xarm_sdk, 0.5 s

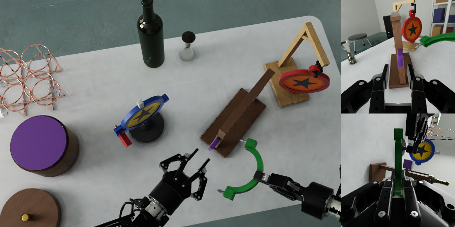R 268 -201 160, 54 71 -45, 23 38 89, 13. L 340 -64 135, 65 -75 -12, -76 -64 -11, 36. Camera 202 34 1011, 29 -4 -96, -14 -99 0
right.set_servo_cartesian([267.9, -201.2, 160.1, 116.6, 2.5, 144.0])
right.set_gripper_position(129)
left.set_servo_cartesian([340.4, -63.8, 135.4, -136.7, -80.7, -92.6])
left.set_gripper_position(347)

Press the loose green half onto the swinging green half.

right.set_servo_cartesian([303.9, -241.2, 181.6, 117.8, 1.8, 136.5])
right.set_gripper_position(0)
left.set_servo_cartesian([355.7, -90.4, 130.6, -131.0, -81.8, -96.7])
left.set_gripper_position(355)
